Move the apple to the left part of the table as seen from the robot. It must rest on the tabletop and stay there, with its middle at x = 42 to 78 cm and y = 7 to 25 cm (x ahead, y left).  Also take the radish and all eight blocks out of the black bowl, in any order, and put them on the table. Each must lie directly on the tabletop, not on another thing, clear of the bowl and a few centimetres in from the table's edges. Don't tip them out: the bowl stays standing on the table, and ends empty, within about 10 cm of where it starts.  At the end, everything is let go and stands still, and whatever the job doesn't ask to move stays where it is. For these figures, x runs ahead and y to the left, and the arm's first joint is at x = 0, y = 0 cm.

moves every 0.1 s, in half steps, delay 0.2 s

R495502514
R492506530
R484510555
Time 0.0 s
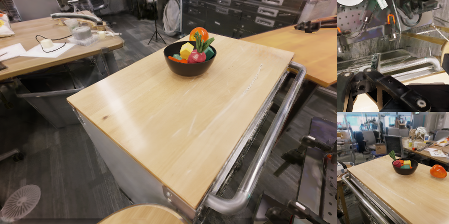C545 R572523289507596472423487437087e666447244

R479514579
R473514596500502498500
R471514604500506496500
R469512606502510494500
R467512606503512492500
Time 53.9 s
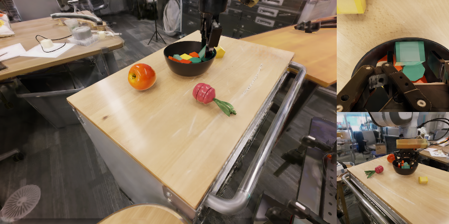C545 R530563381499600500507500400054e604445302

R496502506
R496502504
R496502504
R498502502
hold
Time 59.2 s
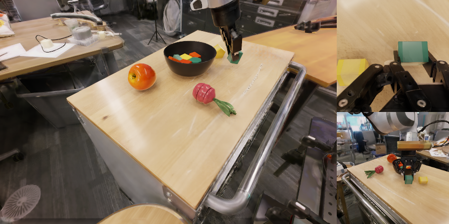C545 R555567383538592503507500400037e601447305

R489522511
R489518509500500502519
R489514509500500502519
R489514509500500502519
R489514509500500502512
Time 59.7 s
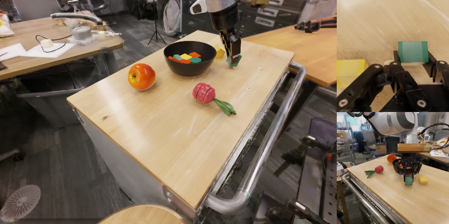C545 R555569383538592502507500400044e600448306

R489512509
R491510507
R492506505
R494502504
R496500502
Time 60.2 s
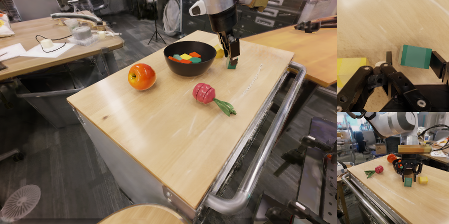C545 R554571384538593503507500400057e600449306

hold
hold
R500498496
R502498496
R502498496
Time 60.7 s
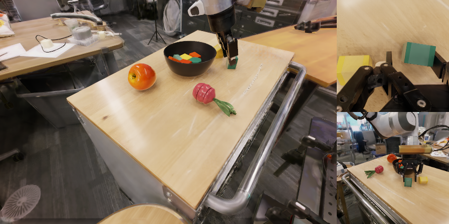C545 R553571384538593503507500400057e599449307

R502498496
R502498496
R502498496
R502498496
R502498496
R502498496
R502498496
R502498496
R502498496
R502498498
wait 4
R496482498
R492468497
R478444499
R466426498
R452420499497486508500
R444424500495476516500
R444436502495466522500
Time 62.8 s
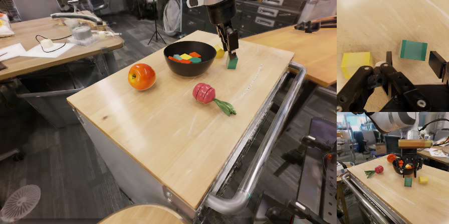C545 R551564384537593502507500400057e600448305

R446446502494462526500
R445458506496460528495
R445468508498458530495
R447480508500456530495
R447488506500454530500
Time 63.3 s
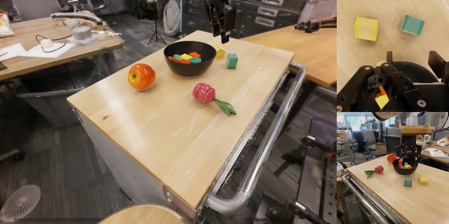C545 R540551384524597505527499404053e603444301

R447502506502454528500
R445512506504454528500
R453530507506458526500
R463542508506462524500
R474546506507468520500
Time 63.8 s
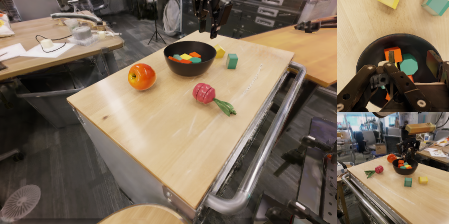C545 R529550385503600509554506416050e606443300

R483534507505478514500
R487532507505484510500
R487530507503488508500
R485532507503490508500
R485532507503490508500
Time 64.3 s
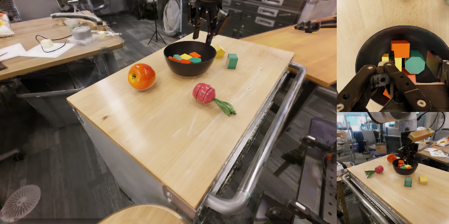C545 R526555386493599511564513424050e606443300

R485532509503492508500
R487532509502494506500
R487532509502496504500
R487528509502496504500
R487522507502496504500
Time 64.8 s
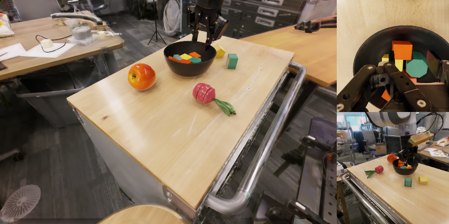C545 R526559386491599512566515426050e606444301

R489516507
R489512507
R489512507
R489512507
R492512505
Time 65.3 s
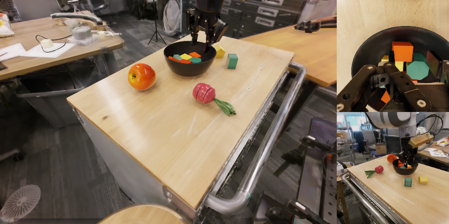C545 R525560386491599512566515426050e605444302

R496510504
R498506504
hold
hold
hold
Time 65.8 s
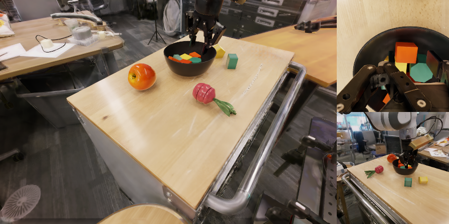C545 R524562387489599512567516427050e605445303

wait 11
R500506498
R498514500
R498522500498500498500
R498522500
R496528502
R494530504
R494532506
R491532507
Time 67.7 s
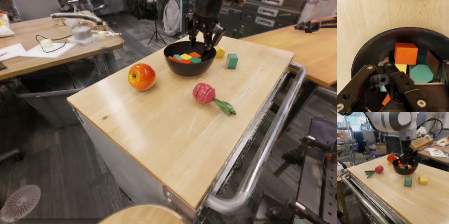C545 R524564387490599511567515427050e604446304

R491526507
R491524509
R491524509
R491522509
R493518510
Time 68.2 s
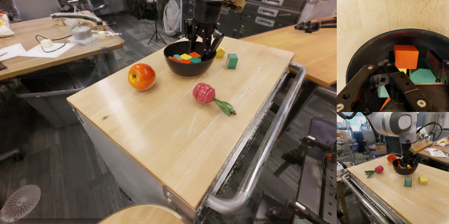C545 R524567387490599511567515427050e603447306

R493514510
R493512510
R495510510
R495510508
R495510508
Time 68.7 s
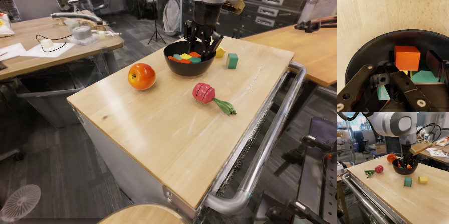C545 R524569387489599511567515427050e603447307

R498506506
R500504504
hold
hold
hold
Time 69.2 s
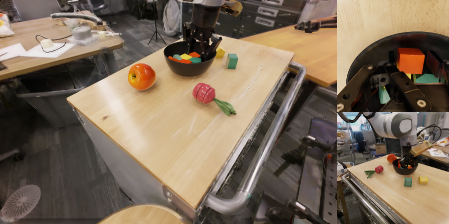C545 R523570388490599511567515428050e602448307

hold
hold
hold
R502498498500502500460
R502498498500500500460
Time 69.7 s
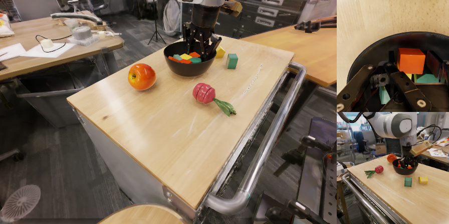C545 R523570388490599512567515427050e602448307

R500498498500500500460
R500498498500500500463
R502482498500500500467
R502466498500500500467
R506438498500500500467
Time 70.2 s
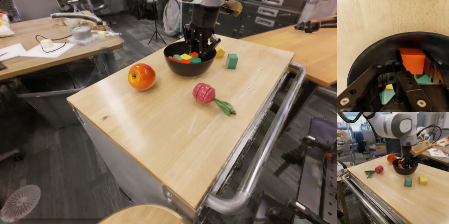C545 R523570388490599512566516427033e602448307

R510414497
R516398503496506498490
R520394507492510495490
R522404524488518495490
R523416540486522497490
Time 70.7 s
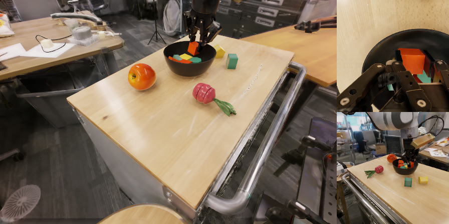C545 R523557390491599514565516426033e604446304

R522442558484528497490
R521464570482530499490
R515498577480532499490
R506526583480532499490
R499558574480530497490
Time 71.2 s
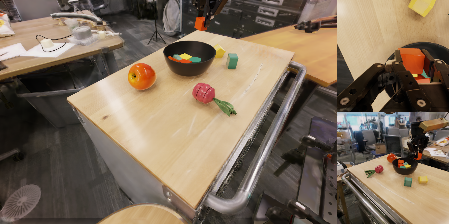C545 R530544401496599510552511415033e605447306

R494576566482528497490
R489588549484522499490
R488586535486518501490
R487566521488512501490
R487554513490508503490
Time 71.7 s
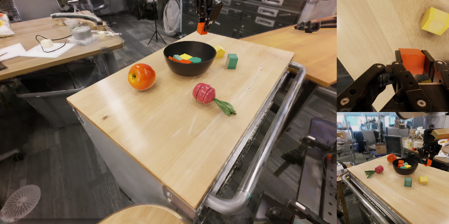C545 R532557413502600504538504408033e600455316

R485542507492506505490
R488536505494504506490
R488528503493502508490
R488524503495502508490
R488522503495502508490
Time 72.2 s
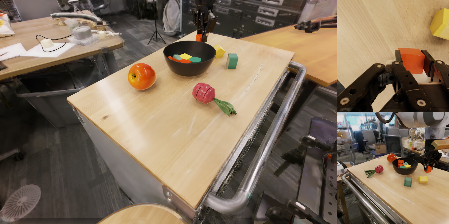C545 R532565414503600502536501407033e597460321

R490522503495502508490
R490524501495502508490
R490520501496502506490
R490520499496502506490
R490522499496502506490
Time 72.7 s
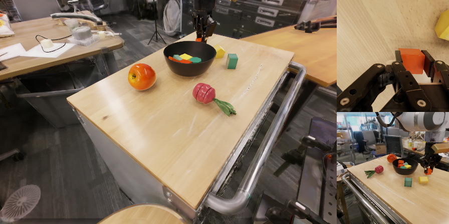C545 R532568415503600502535501406033e596462322

R490516499496502506490
R490512499496502506490
R492508499496502506519
R490506499495502508519
R490504501495502508519
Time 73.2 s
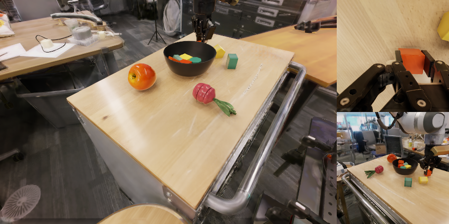C545 R532571415503600502535501406033e596463323

R492504501496500506512
R496504502
R496504500
R496502500
hold
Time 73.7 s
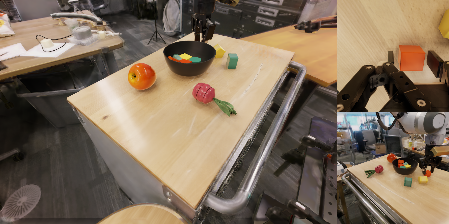C545 R531571415501600500534500406051e596463323

hold
hold
hold
R502500496
R502500496
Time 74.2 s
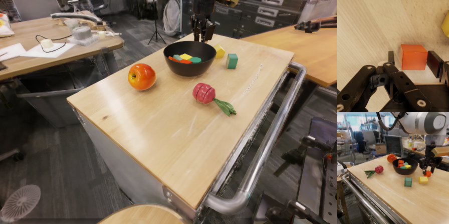C545 R531571415500600500535500406051e596463323

R502500496
R504500496
R504500496
R504500498
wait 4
R500482498
R500468498
R499440492
R499418484
R496406466500508502500
R495404452498514502500
R493418431496524502500
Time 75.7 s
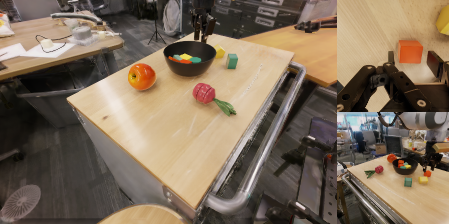C545 R530563414500600499535500406051e597461321

R494434415494532502500
R495454401494538502505
R495466395492542501505
R497480392492544501506
R497488390490544501500
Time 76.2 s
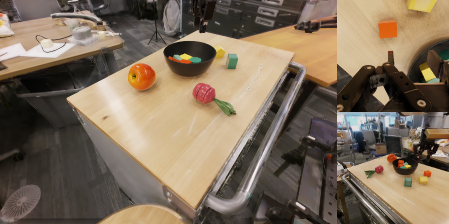C545 R527552404497600496521497402054e599454315

R499504394492544501500
R499516400492544501500
R503516428498532500500
R504528444500528500500
R503532458500524502500
